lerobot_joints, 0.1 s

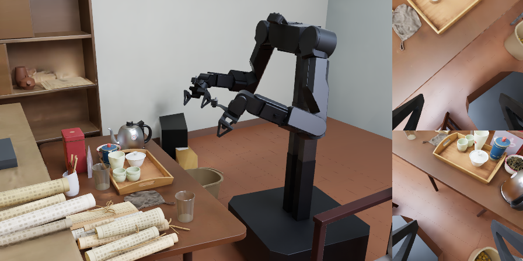R joints -2 31 0 -101 -40 33 54, 519 -239 241, 59 49 -64, 64 -77 0, 99. L joints 15 -20 -13 104 31 -15 -84, 538 170 241, 40 -28 -87, -57 -82 0, 99. Torso joints 60. Base. Camera 1209 1666 838, -33 -88 -34, -94 35 0
{"right_j1.pos": -2.1, "right_j2.pos": 31.0, "right_j3.pos": 0.2, "right_j4.pos": -101.5, "right_j5.pos": -39.6, "right_j6.pos": 33.0, "right_j7.pos": 54.2, "right_grip.pos": 99, "left_j1.pos": 14.9, "left_j2.pos": -20.0, "left_j3.pos": -13.3, "left_j4.pos": 104.2, "left_j5.pos": 30.9, "left_j6.pos": -14.9, "left_j7.pos": -84.3, "left_grip.pos": 99, "t1.pos": 60.0, "forward.pos": 0.0, "left.pos": 0.0, "turn_left.pos": 0.0}

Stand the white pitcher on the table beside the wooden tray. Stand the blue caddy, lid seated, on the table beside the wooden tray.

{"right_j1.pos": -2.1, "right_j2.pos": 31.0, "right_j3.pos": 0.1, "right_j4.pos": -101.5, "right_j5.pos": -39.6, "right_j6.pos": 33.0, "right_j7.pos": 54.2, "right_grip.pos": 99, "left_j1.pos": 14.9, "left_j2.pos": -20.0, "left_j3.pos": -13.3, "left_j4.pos": 104.2, "left_j5.pos": 30.9, "left_j6.pos": -14.9, "left_j7.pos": -84.4, "left_grip.pos": 99, "t1.pos": 60.0, "forward.pos": 9.7, "left.pos": 0.0, "turn_left.pos": 0.0}
